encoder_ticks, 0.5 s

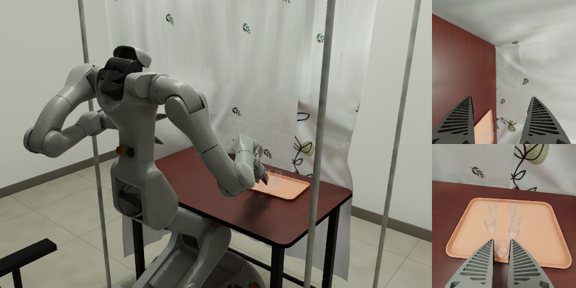R joints -79 -35 -25 -116 63 -51 -41, 575 -142 54, 69 12 -71, 18 -98 0, 32. L joints 152 -17 -14 -164 -98 21 26, 364 261 269, 93 0 -37, 37 -1 93, 119. Camera -930 -1144 890, 72 61 -34, 65 -76 0
1147,1648,1765,728,2766,1466,1580,32,3783,1852,1888,187,936,2287,2341,119

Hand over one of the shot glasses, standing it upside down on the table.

1169,1666,1829,664,2873,1367,1487,31,3783,1852,1888,187,936,2287,2341,119
